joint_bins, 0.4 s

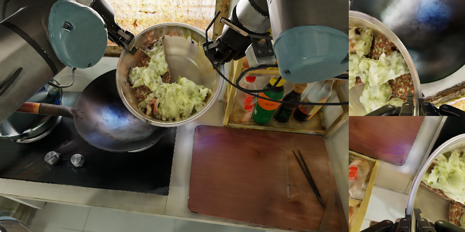R joints 98 -95 95 -111 -76 -11, 515 -37 394, 31 28 -91, -39 91 15, 7. L joints 68 -97 96 -113 -97 9, 534 193 412, 34 -27 -90, 54 84 -5, 9. Camera 86 -6 762, 56 12 -82, 14 -99 -6

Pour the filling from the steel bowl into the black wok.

135 133 127 114 124 137 0 137 132 124 122 125 142 1
